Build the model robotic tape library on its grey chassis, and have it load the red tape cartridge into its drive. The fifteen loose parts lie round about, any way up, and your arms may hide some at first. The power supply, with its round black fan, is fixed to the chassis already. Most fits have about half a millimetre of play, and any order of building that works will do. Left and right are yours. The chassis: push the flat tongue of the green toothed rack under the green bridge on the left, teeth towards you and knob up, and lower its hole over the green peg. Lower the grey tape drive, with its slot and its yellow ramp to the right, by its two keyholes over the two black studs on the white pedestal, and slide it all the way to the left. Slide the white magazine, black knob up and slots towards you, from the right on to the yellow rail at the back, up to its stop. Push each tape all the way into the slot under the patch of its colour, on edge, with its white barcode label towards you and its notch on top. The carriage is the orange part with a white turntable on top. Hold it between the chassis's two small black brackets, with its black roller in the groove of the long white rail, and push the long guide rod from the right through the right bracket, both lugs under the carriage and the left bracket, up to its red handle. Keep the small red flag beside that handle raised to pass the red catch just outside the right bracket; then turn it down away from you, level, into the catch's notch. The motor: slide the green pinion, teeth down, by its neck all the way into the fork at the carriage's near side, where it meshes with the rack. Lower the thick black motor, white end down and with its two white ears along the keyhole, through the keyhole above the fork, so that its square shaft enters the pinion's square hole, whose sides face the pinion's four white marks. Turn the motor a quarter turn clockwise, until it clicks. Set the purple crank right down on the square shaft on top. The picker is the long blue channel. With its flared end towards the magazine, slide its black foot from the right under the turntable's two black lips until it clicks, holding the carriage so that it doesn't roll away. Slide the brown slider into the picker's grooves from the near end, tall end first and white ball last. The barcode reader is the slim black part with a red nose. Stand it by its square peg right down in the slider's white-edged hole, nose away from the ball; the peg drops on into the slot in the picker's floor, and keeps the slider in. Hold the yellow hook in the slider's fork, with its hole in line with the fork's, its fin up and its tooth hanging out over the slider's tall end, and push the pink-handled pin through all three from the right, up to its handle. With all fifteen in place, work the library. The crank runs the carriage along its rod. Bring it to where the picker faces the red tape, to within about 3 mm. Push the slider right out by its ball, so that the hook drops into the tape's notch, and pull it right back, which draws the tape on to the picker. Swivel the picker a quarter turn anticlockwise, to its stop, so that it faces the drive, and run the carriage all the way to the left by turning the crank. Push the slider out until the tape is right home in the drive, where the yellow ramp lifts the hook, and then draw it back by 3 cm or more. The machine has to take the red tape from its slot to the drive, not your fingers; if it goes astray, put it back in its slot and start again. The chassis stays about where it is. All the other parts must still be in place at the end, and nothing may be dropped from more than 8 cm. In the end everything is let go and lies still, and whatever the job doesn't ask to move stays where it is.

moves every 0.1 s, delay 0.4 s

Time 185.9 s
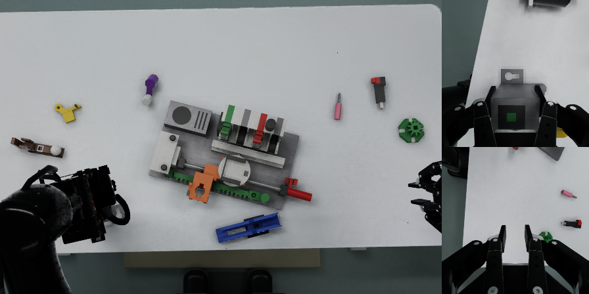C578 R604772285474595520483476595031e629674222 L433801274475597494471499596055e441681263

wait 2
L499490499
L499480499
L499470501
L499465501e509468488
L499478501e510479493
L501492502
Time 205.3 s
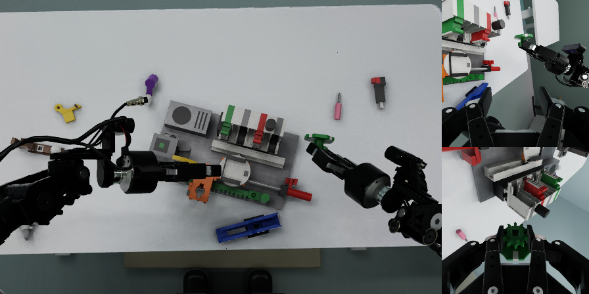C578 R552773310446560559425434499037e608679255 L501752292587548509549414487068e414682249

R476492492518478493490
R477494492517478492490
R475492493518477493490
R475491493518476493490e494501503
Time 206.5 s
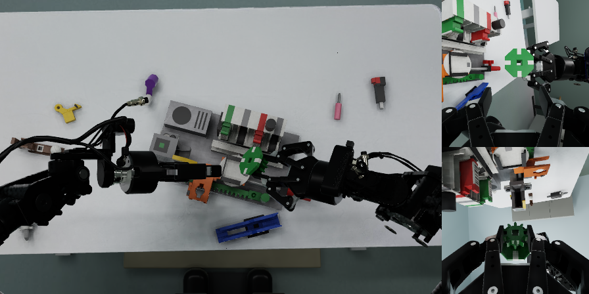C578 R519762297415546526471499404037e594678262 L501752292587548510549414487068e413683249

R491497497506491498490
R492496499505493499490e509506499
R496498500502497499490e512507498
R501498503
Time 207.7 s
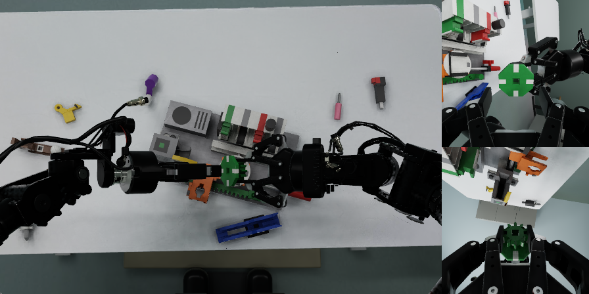C578 R511759294414549509500518402037e594678263 L501753292587548510549414487068e413684249

L509504500
L508504500
L506503500
L506502500
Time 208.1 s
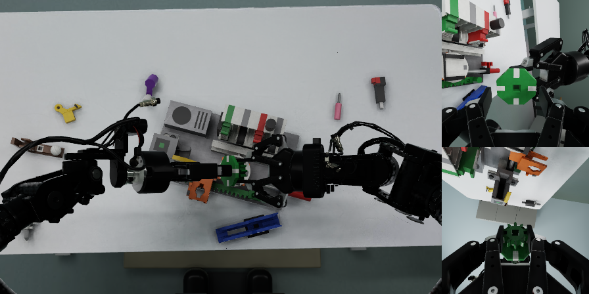C578 R511759294414549509500518402037e594678263 L506755292587548510549414487068e416686252

L506503501
L507503501
L505502500500501500460
L503501500500501500460
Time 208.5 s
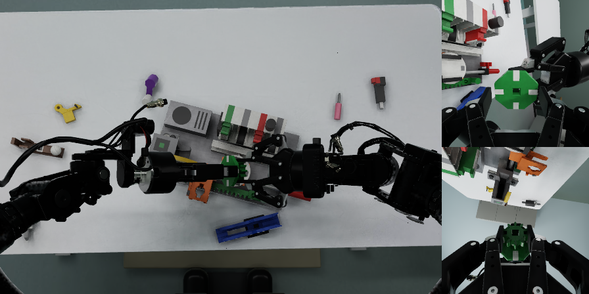C578 R511759294414549509500518402037e594679263 L509757293587548510549414487068e418687253

L501501500500500500460
L501500499500500500460
L501500499500500500460
hold
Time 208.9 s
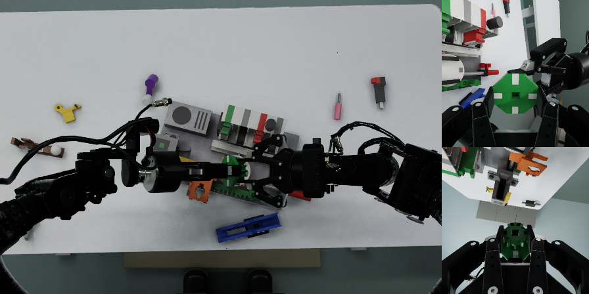C578 R511759294414550510499518402037e594679263 L510757293587548509549414487058e419688254

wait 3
R499500500500499500514
R499500500500499500513
R499500500501500500510
R502502501
R501501500
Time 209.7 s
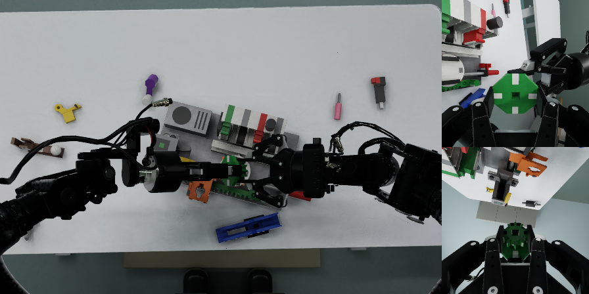C578 R511759294414550509500518402038e594679263 L510757293587548510549414487058e419688254

hold
hold
R509495500
R516492500
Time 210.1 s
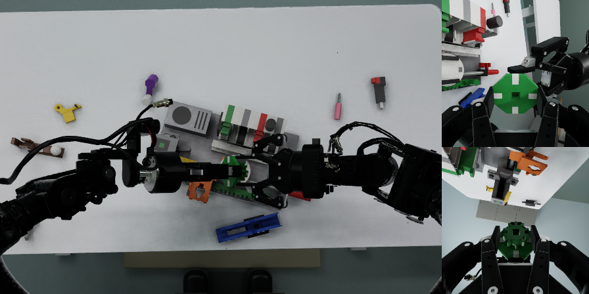C578 R510759294413549509500518402048e594678263 L510757293587548509549414487058e419688254

R517491499e524501490
R510494499e522506492
R509495500
R509496499
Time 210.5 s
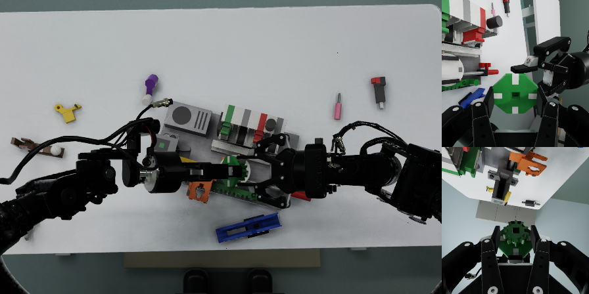C578 R514757294414550509500518402048e596678261 L510757293587548509549414487058e419688254

R508496499
R507496499e514505493
R506496498e516507493
R507496499
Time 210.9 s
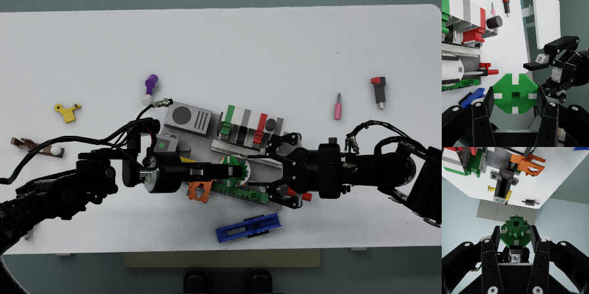C578 R518755293414550509500518402048e603678258 L510757293587548509549414487058e419688254

R507497499
R505498499
R502499500
hold
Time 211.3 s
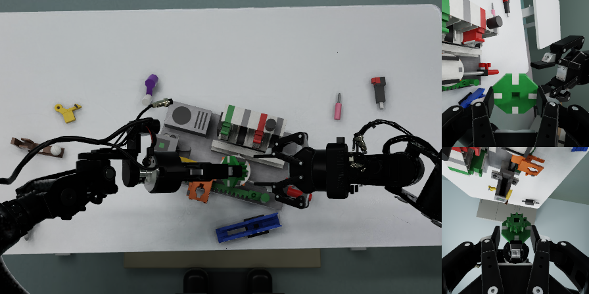C578 R520753293414549510500519402048e607679256 L510757293587548509549414487058e419688254

hold
hold
R510501500500501497500 L496493497499501504490
R520503501501503493500 L493485494498502508490
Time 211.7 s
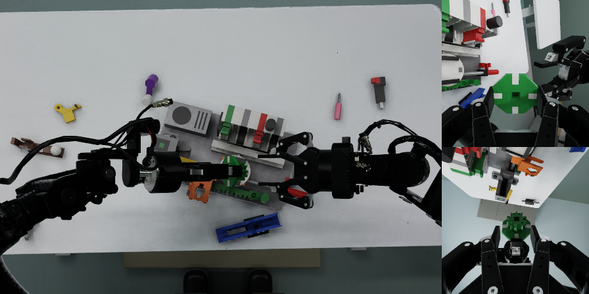C578 R521753293414549510500518402048e608678254 L510757293587548509549414487058e419686254

R534505504502505487500 L487484489497504516490
R543505506503506484500 L481489484497505524490
R549503508504507482500 L480502483498506526490
R551504508503508481500 L481514483499506527490
R551503509504508481500 L483529482499506527490
R550504508504508481500 L486535483500506525490
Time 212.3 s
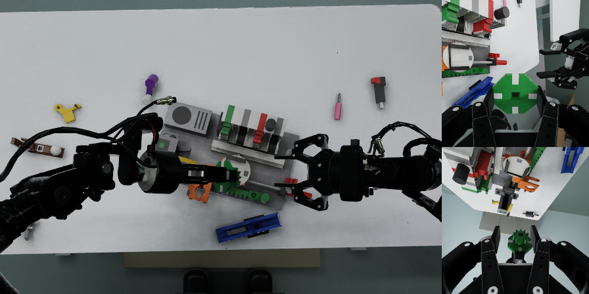C578 R534756294425564515497520402048e611673250 L505754288573568502568427489058e421677252

R550504507504508482500 L486544484500505523490
R550504507504507482500 L487548484500505522490
R549504507503507482500 L487551484500504521490
R547504507503507482500 L489551485501504519490
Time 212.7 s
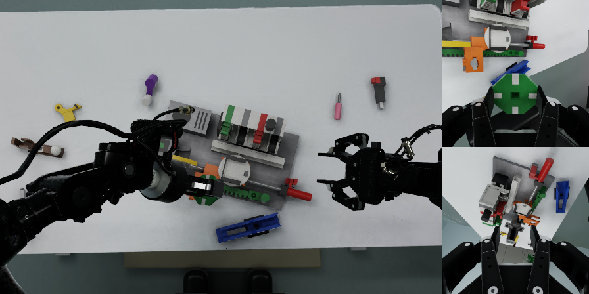C578 R556760297449582525493525403048e614666242 L497763282543590498589458484058e432669254

R542504506503506484500 L491548487501503515490
R536504504502505486500 L493545488500502512490
R530504503502504488500 L495539492500501508490
R525503503502503490500 L498535494499501505490
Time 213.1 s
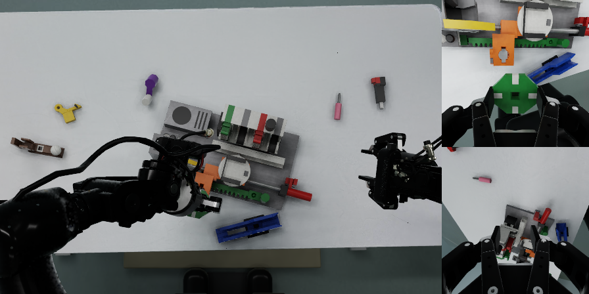C578 R578763299476591533490531406048e615662237 L492783278514599500597486479058e446673260

R517502502501502493500 L499527497
R512502502501501495500 L499520498
R506501501500500497500 L500511499
R502501500 L500504499
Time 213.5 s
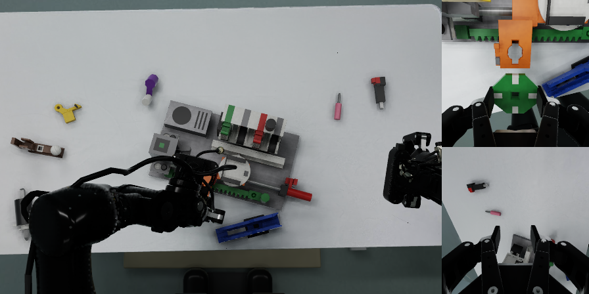C578 R592766301495593536490536407048e614660237 L490799276502600501597498477058e456682264

hold
hold
hold
hold
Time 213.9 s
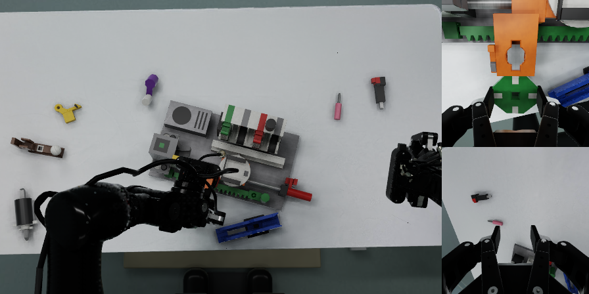C578 R594766301499593536491536407048e613660238 L490804276501600500597499477058e459687265

L499493499
L499485498
L499480499
L499480500
L499488500
L500495500
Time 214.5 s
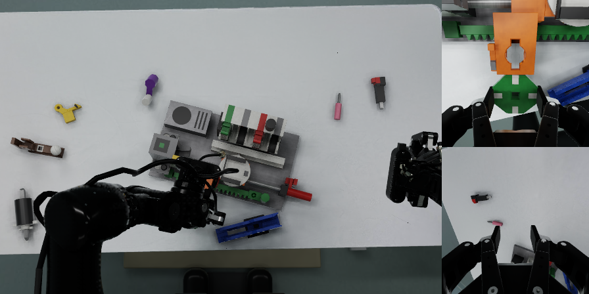C578 R595766301500593536491536407048e613660238 L490801275501600500597499476058e458685265

hold
hold
hold
hold
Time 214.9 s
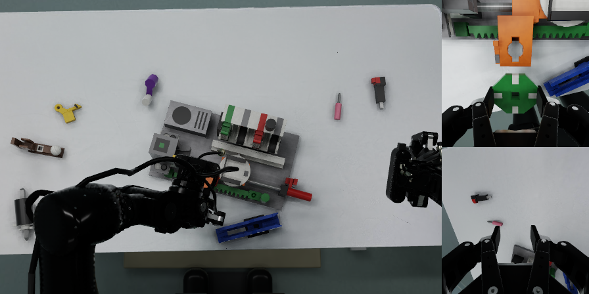C578 R595766301500593536491536407048e613660238 L490796275501600500597499476058e456681264

L494496499498500497490
L488493499495500495490
L479489501492499492490
L475486502490499489490
L473486503491498489490
L476487502491498490490
L480489501492498492490
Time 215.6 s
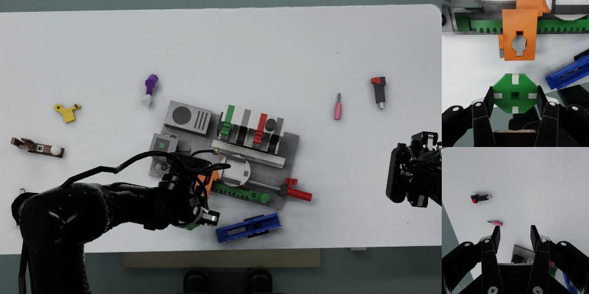C578 R595766301500593536491536407048e613660238 L486793274508599492596490475058e449680263

L482492503494498493490
L487494502496498495490
L491496502497498496490
L496498500498500497490
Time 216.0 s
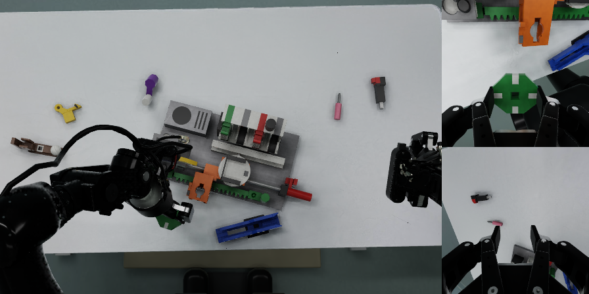C578 R595766301500593536491536407048e613660238 L476788274522595479594473478058e436679260

L498500501e502498500
Le504497501
hold
hold
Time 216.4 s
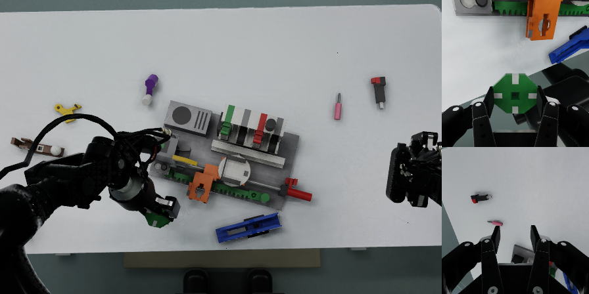C578 R595766301500593536491536407048e613660238 L472786274528593474592467480058e430680259

hold
hold
hold
hold
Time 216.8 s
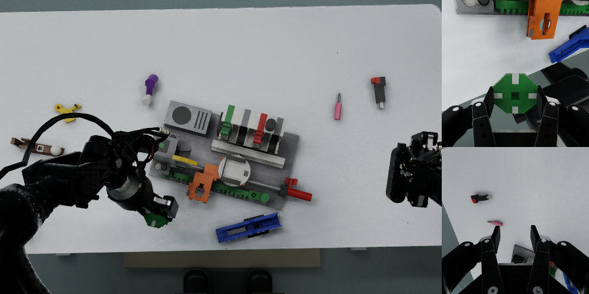C578 R595766301500593536491536407048e613660238 L472786275528592474592466481058e432680259

L505503500503500503490
L511506501505500506490
L520510498508501509490
L525514499511501511490
L526514495511502512490
L526514496511503511490
L523513496508503510490
L520513496507502509490
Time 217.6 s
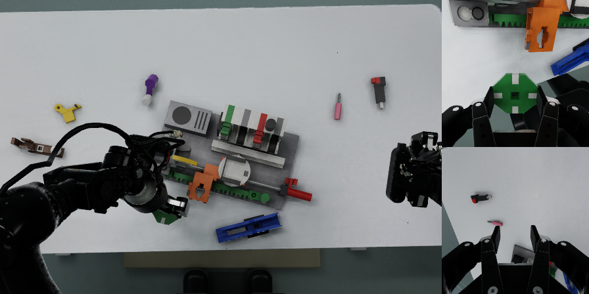C578 R595766301500593536491536407048e613660238 L479790276517598487596481479058e441678261

L512517498504501505490
L505521497
L500520499
L501516498
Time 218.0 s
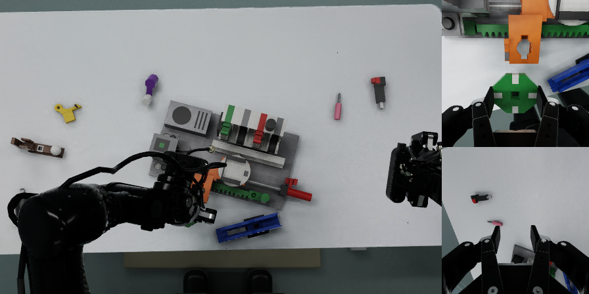C578 R595766301500593536491536407048e613660238 L488796276502600502597498476058e455680264

L500508499
L500503499
hold
hold
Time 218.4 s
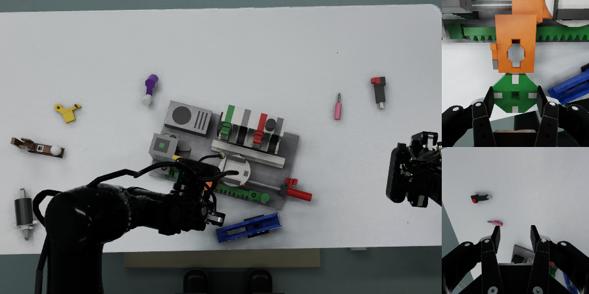C578 R595766301500593536491536407048e613660238 L490803276501600502597500476058e460685265

hold
L501501504
L502501510
L503501513
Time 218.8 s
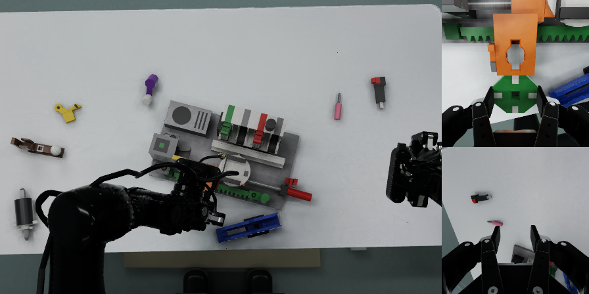C578 R595766301500593536491536407048e613660238 L490803276501600502597500476058e460686265

L503501512
L503500510
L503500509e496506501
L503500508e495507501
L501501508
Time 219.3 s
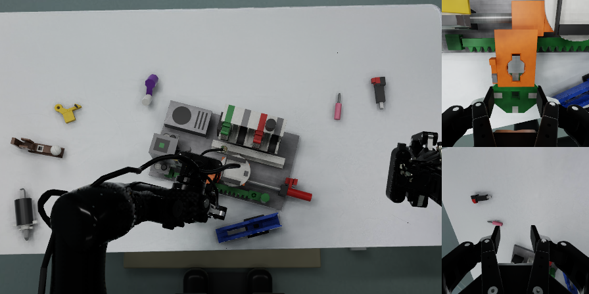C578 R595766301500593536491536407048e613660238 L491804280501600502597500476058e460688265

L500500507
L501500506
L502500506
L502500506
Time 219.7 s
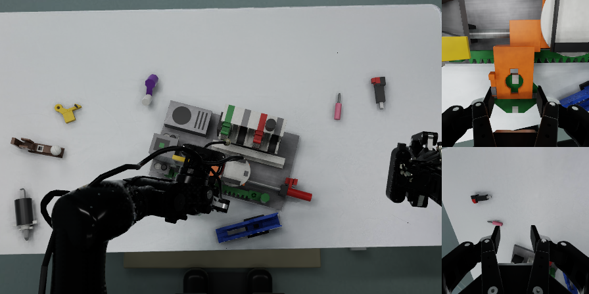C578 R595766301500593536491536407048e613660238 L492804284501600502597499475058e460690266

L502500503
hold
hold
hold
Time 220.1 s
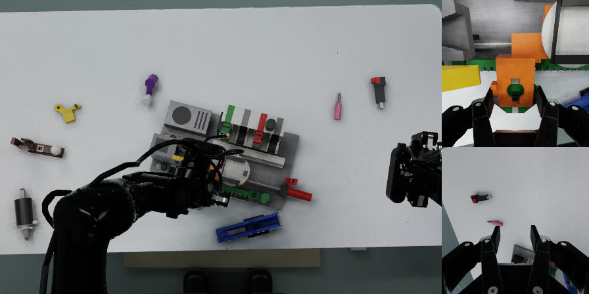C578 R595766301500593536491536407048e613660238 L492804287501600502597500476058e460690266

hold
L501500502
L502500504
L502501506
L502501506
L501501504
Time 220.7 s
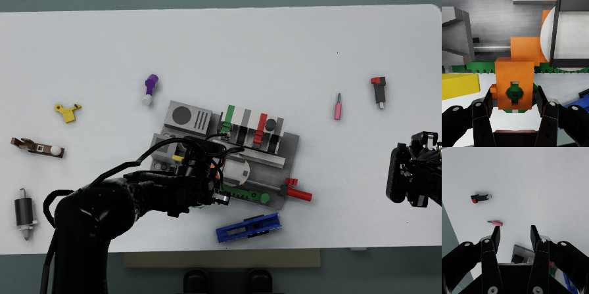C578 R595766301500593536491536407048e613660238 L493804287501600502597500475058e461691266

hold
hold
hold
L500500501501500500515
